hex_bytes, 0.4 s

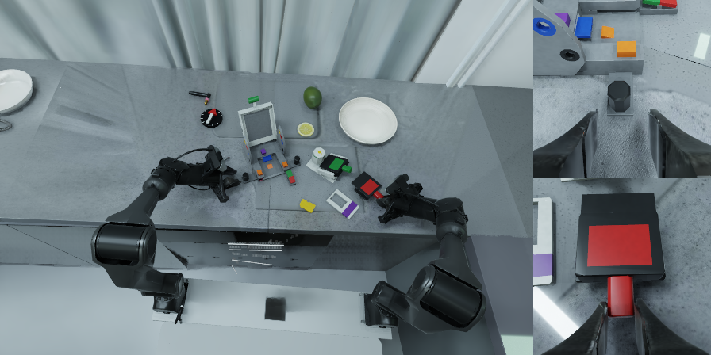R 350 841 374, -36 79 50, 75 -8 65, 17. L -88 828 437, 70 66 29, 37 1 -93, 31. Camera 873, 1 88 47, 100 -1 0

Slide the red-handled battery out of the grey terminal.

7AA7FE8777FC7F0806FFF8048007FC800800800AD8
